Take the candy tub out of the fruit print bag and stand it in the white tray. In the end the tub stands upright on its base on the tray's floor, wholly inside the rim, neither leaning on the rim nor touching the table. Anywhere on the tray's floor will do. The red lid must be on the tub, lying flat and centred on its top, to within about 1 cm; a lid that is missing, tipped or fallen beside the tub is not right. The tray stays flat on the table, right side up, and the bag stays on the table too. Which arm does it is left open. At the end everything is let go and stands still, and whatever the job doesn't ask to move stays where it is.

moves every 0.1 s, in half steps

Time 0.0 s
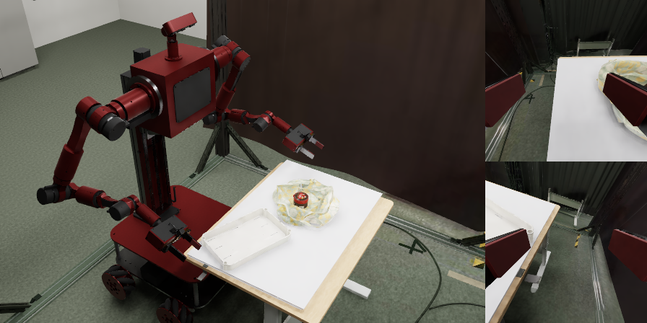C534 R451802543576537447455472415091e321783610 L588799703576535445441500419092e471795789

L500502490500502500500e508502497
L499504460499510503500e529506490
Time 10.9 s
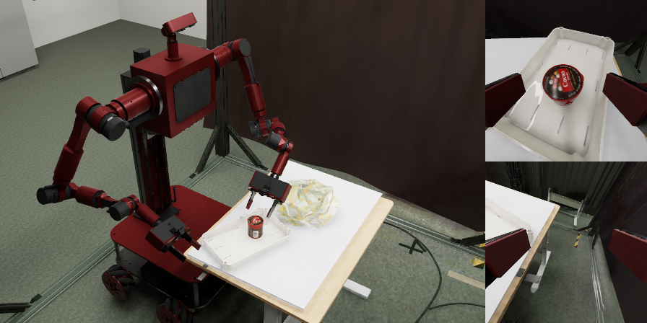C534 R451802543576537447455472415091e321783610 L513806603456564437418500557091e534775725

L508476512e502500503
L503488505
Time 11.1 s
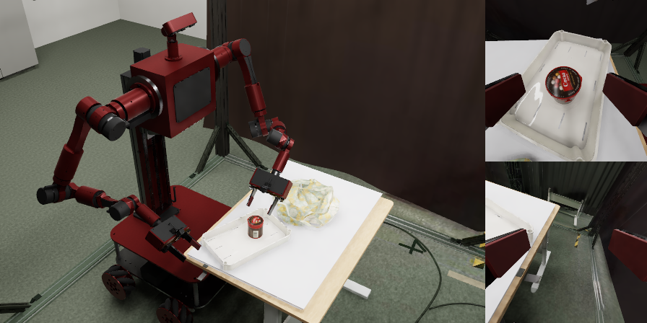C534 R451802543576537447455472415091e321783610 L513803604456564437418500557091e534776726

hold
hold
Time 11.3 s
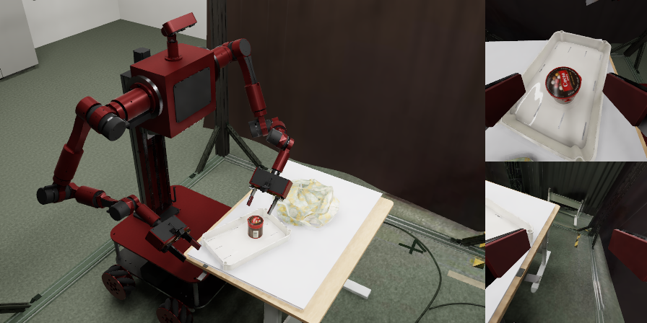C534 R451802543576537447455472415091e321783610 L513803604456564437418500557091e534776726

hold
hold
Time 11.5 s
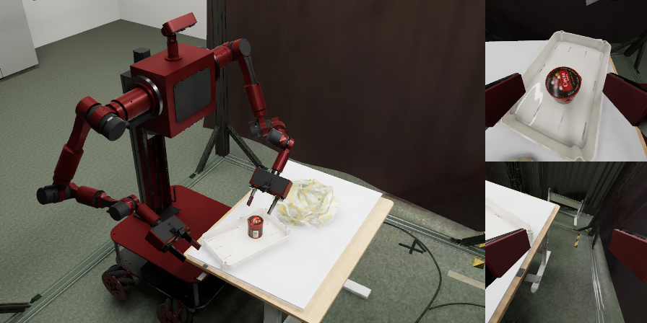C534 R451802543576537447455472415091e321783610 L513803604456564437418500557091e534776726

hold
hold
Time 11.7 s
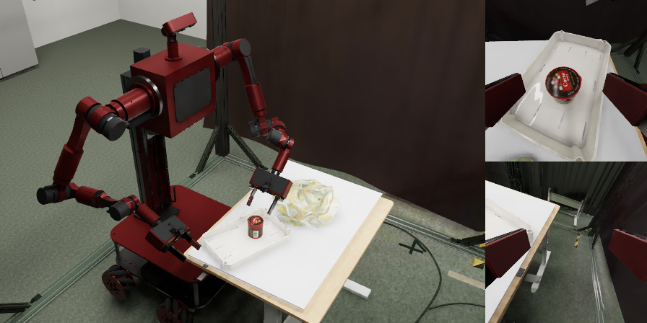C534 R451802543576537447455472415091e321783610 L513803604456564437418500557091e534776726

hold
hold
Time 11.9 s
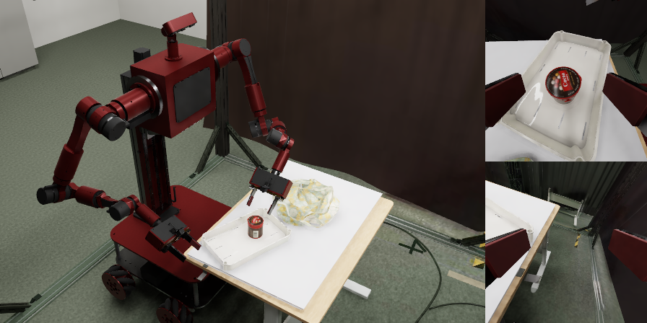C534 R451802543576537447455472415091e321783610 L513803604456564437418500557091e534776726

hold
hold
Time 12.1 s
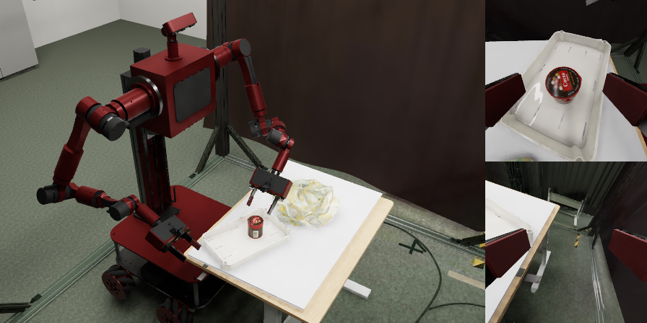C534 R451802543576537447455472415091e321783610 L513803604456564437418500557091e534776726

hold
hold
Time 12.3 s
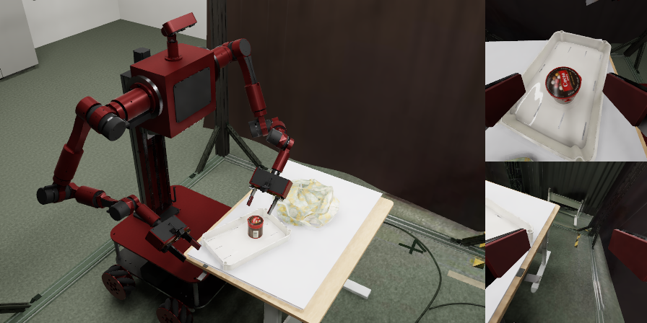C534 R451802543576537447455472415091e321783610 L513803604456564437418500557091e534776726

done
